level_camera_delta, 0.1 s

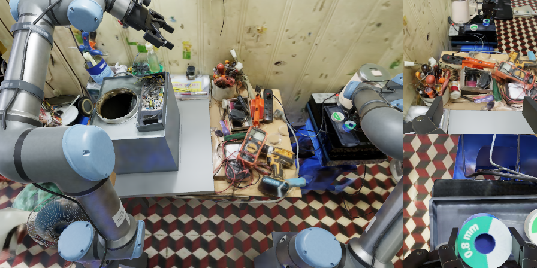R 730 954 666, -21 98 -2, -6 1 100, 57. L -106 492 722, 77 64 5, 6 1 -100, 87. Camera 999, -1 84 55, 100 1 0

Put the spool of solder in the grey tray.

R500516500500500500460 L500500500500500500501
